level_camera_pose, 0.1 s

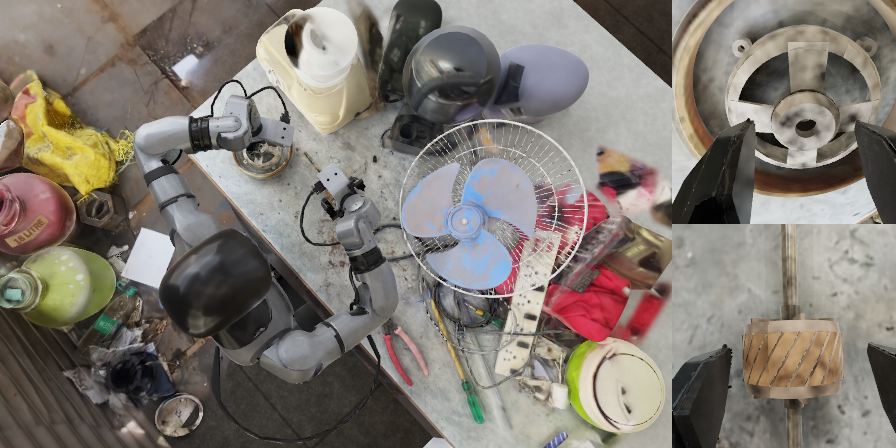R -3 902 211, -28 84 46, 79 -7 61, 70. L -185 892 320, 2 100 -2, -17 -1 -99, 50. Camera 938, -1 99 14, 100 1 0
R499726303472584546579493561070 L454723330502600498483499401050

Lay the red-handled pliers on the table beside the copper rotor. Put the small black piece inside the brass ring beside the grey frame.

R501720298469582549579494561070 L456718330506600497482498402050
